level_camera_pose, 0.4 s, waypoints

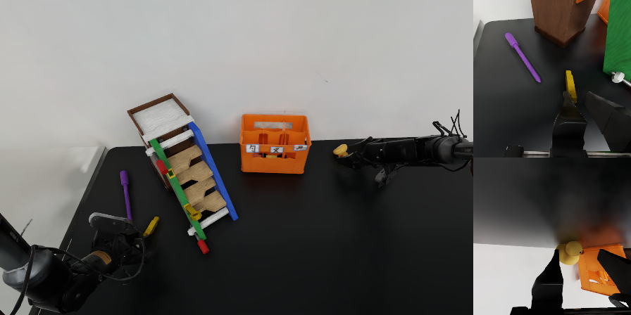R 319 600 519, -55 64 54, -73 -5 -68, 66. L -263 591 256, 20 70 68, 96 -1 -27, 30. Camera 628, -3 76 65, 100 4 0
R580650380445564554427495432066 L434648314520570568596499473030

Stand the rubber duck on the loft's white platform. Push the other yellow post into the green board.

R580651384447563557425498434066 L434650315519571567596500473030
